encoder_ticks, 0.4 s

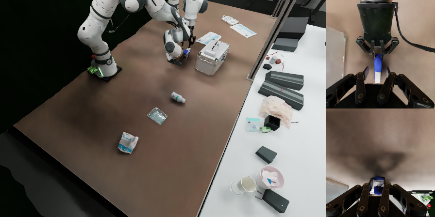R joints 23 40 21 -116 102 156 29, 416 -39 15, -1 75 -67, -100 0 1, 34. L joints -37 35 -18 -103 12 140 29, 413 -5 92, 1 -9 -100, -100 -3 -1, 58. Camera 860 -1137 868, -29 50 -81, 86 51 1
2307,2500,2284,725,3206,3817,2382,34,1630,2442,1847,874,2185,3637,2379,58

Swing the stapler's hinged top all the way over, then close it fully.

2307,2505,2282,726,3206,3817,2377,0,1614,2505,1858,924,2220,3620,2379,58
